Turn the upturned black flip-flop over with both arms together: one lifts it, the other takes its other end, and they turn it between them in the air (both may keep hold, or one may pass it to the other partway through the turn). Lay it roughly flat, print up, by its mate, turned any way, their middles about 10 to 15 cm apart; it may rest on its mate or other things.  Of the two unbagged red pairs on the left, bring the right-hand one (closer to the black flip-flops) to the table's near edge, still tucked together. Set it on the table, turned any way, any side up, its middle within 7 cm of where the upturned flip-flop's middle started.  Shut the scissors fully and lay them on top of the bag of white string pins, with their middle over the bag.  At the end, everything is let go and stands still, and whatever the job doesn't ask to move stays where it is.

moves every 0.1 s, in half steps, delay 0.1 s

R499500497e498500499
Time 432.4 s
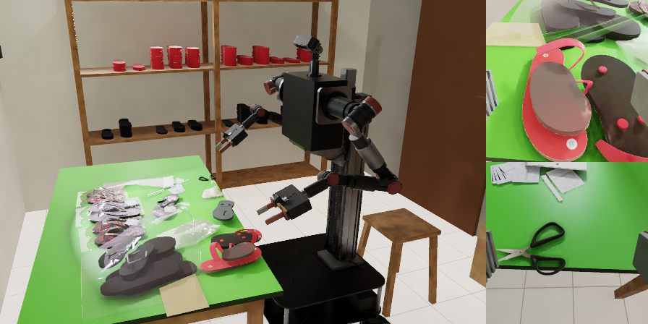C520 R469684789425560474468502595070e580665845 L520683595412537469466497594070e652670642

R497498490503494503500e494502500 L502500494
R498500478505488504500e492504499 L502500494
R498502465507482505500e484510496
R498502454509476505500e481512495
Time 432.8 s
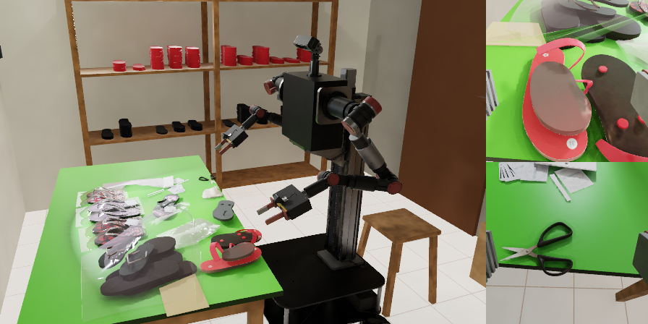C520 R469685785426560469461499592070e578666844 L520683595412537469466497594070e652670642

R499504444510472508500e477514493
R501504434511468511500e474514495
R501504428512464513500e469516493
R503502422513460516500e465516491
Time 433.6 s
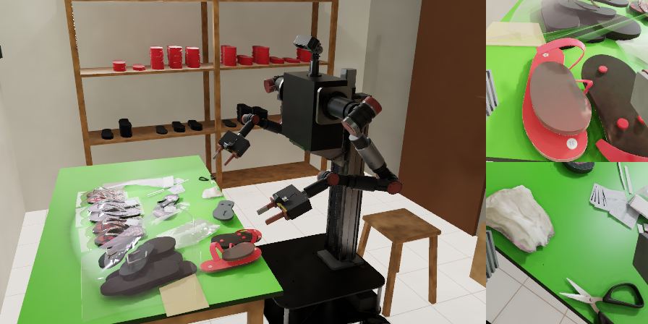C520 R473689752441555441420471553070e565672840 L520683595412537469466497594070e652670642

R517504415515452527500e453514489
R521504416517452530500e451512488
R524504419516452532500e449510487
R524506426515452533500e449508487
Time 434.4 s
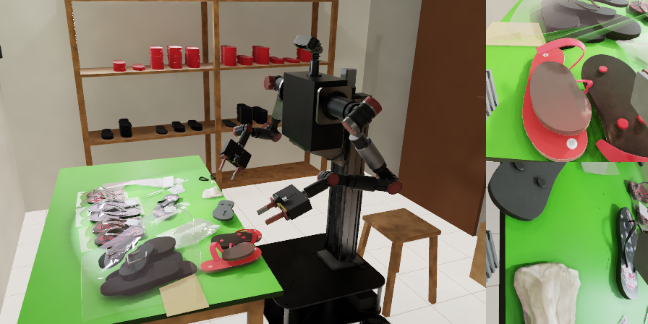C520 R484693720468551420431430482070e545676835 L520683595412537469466497594070e652670642

R519514454513462535500e454500491
R517516461512464532500e456498492
R514516467510466529500e458498493
R511516472509470527500e462496492
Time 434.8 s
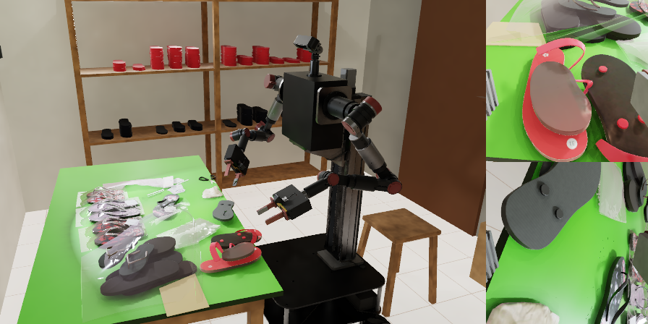C520 R489697711479552417457419460070e536676833 L520683595412537469466497594070e652670642

R508514478510472525500e466496494
R506514483509476522500e470496495
R503512486506480519500e477496498
R501508492504484517500e482496497
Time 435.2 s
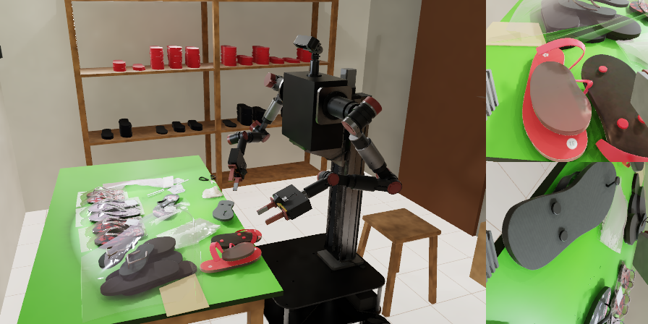C520 R491701707486554417479417449070e530676832 L520683595412537469466497594070e652670642

R500506496504490512500e487496500
R499502497502494507500e492498499
Re496498500
R496498500
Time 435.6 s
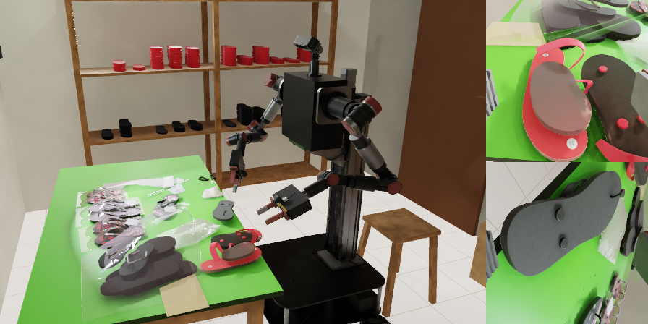C520 R491702706487555417486417447070e528675831 L520683595412537469466497594070e652670642

R496498500
R497498501
R497498501
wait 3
R498502499502502501500 L499500504503502499500
R498506499 L498500506504504500500
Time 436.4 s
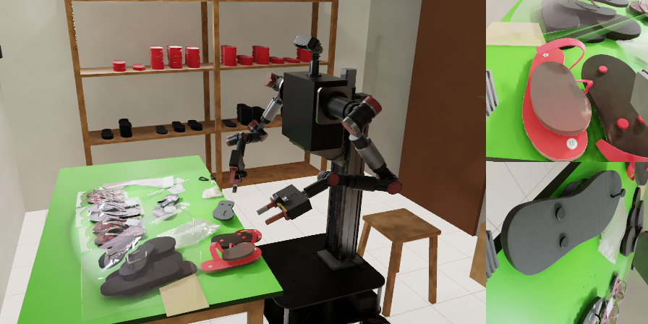C520 R490702706486555418486417446070e528675831 L520683595412538470466496594070e652670640

R500512500503506499500 L493500512511506498500
R499516497505510498500 L491500518517508496500
R499522497507512498500 L487498523519512494494
R499526497507514498500 L486498525521514495494
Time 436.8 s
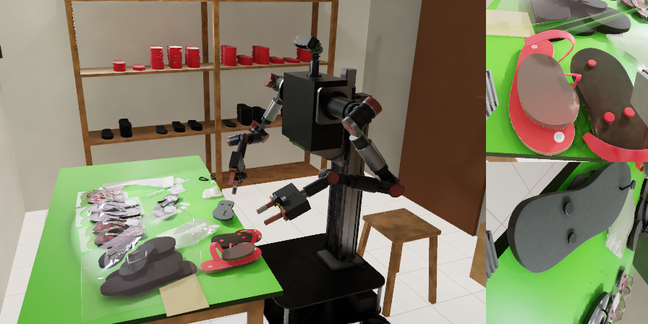C520 R490705706482558421482419445070e530676829 L518684598412543479471487595068e652670632

R501516498505508498500 L493498514511508498500e501492441
R501514496505508498500 L493498514514508497500e497490439
R497522497507512498500 L487500523519514494500
R499514497504508500500 L490498515511510498500
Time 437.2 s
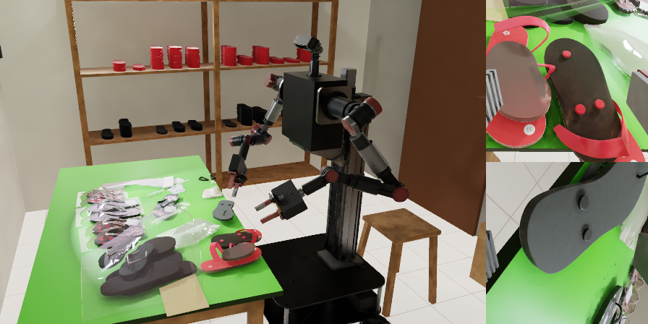C520 R490709705477562425477421443070e534678825 L516684603412548493479475594066e651668618

R501514498504508500500 L493498514513508499495
R499522497507512498500 L490500522521512495495
R500514496505508498500 L491498514512508496500
R500514496505508498500 L490498515512508496500
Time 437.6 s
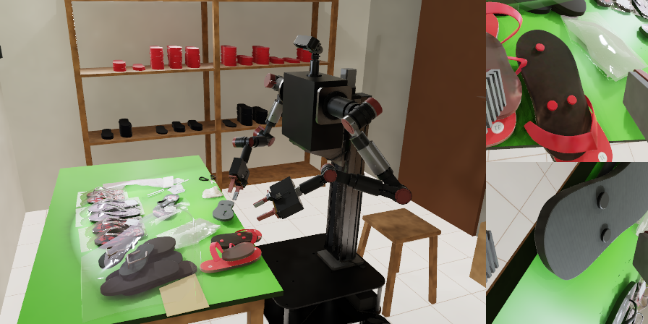C520 R490713704473564428473424441070e538679821 L514683606413550503484466593062e648665606

R499522497507512498500 L489500524519512494500
R499514497504508500500 L493498514511508498500e494476449
R499514497504508500500 L493498514513508499500e492472448
R499520497505510498500 L490500522521512495500
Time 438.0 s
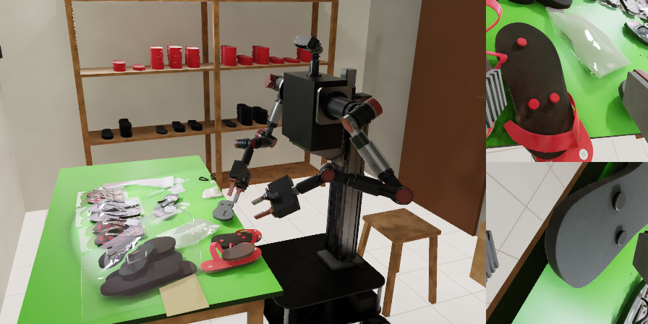C520 R489716705469567433468426440070e541680817 L513683610415551515489455589062e645660595

R501522496505508498500 L487500523522514493494
R499520497504508500500 L486498525522514493494
R498518499 L486498525524514494494
R500516500 L486498525523514496500
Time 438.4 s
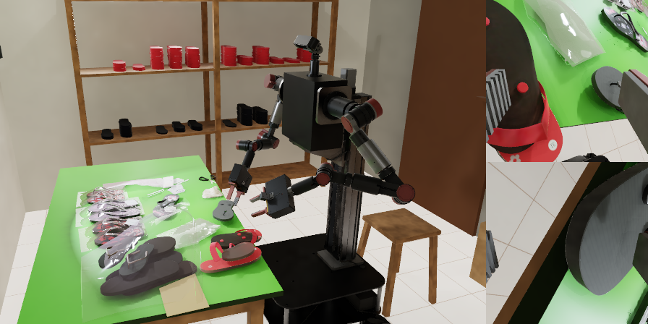C520 R489721704466570437465428440070e543680814 L510682616420550532495441580056e640652582

R500516500 L486498525523514496500
R500516500 L486498525524514494500
R500508500 L491498512512508496500
R500506500 L491496512512508496495
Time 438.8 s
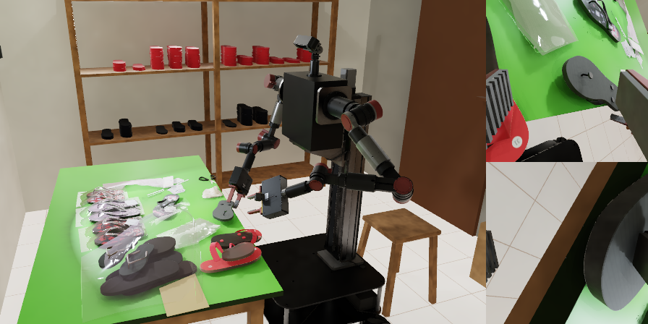C520 R489723704467570437464428440070e544680814 L508682620425548546500430572054e633642571

R500508500 L490498522521512495495
R504508501498502499500 L485496522524512494500
R506506502496504500500 L485496524524512494500
R504504501 L490494515514506497500
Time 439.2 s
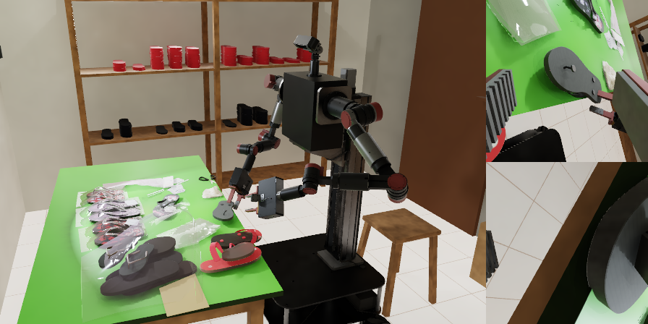C520 R490724703465568435464427442070e546680815 L506683625432542560503420560050e627640568

R510502502496506505500 L490494515516506497495
R515502501491510507500 L488498521521512495500
R512504502495506502500 L490496515514508497500
R510502502494506504500 L490494515513508499500
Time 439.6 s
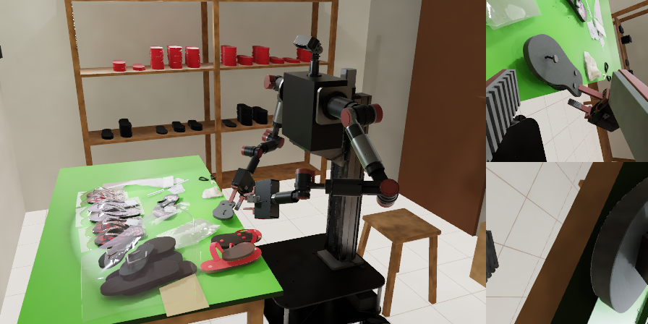C520 R492725704461564434464424447070e552680817 L504682629437537568504414550047e621646571

R511496500489510507500 L490498522518512496500
R512500502492506504500 L492496516514508497500
R506496500494502504500 L491496514514506497500
R501490498491504507500 L491498518517510496500
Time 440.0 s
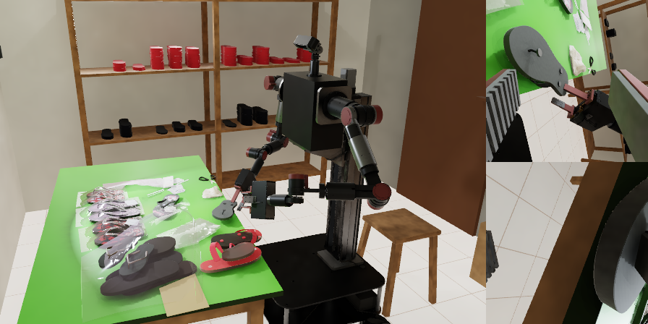C520 R494724704456559432465419453070e557679818 L502682632443531576504409540047e616650574

R503492499491504507500 L492496516516508497500
R502492501494502504500 L490496515513508499494
R500492500494500504500 L493498514512508496494
R498494499494500504500 L493496514512508496500
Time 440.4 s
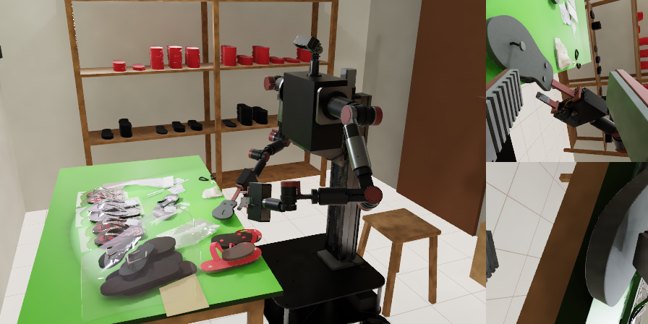C520 R493722704452553430468415458070e560679820 L501681635448524582504405530042e610654577

R498494499495500502500 L493498512511506498500
R499496497 L494498511511504500500
R498496499497500501500 L494498511509504499500
L495498509507506498500
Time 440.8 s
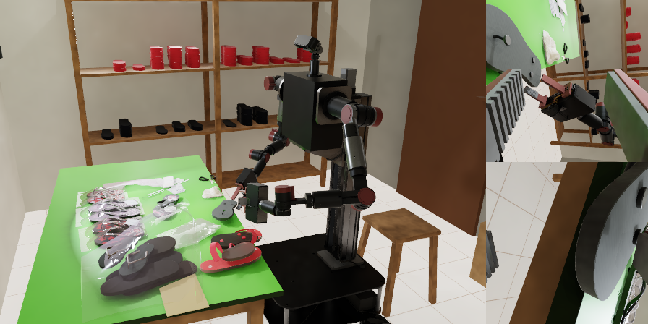C520 R493722704452550428469414460070e560679821 L499681637452518586504403523042e606656579

L495498509507506498500
R500498500 L495498507507504498500
R500498500499502502500 L497498507507504498500
L498498506
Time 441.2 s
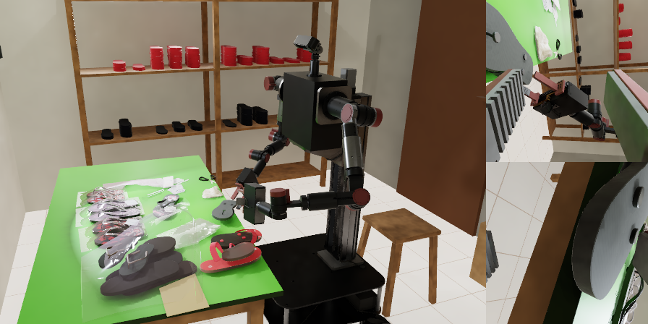C520 R493722704451550428470413460070e560679821 L499681639455514588503402518042e602657581

L496498505504502500500
L496500505504502500500
L498500506504502500500
L498500506505504498500
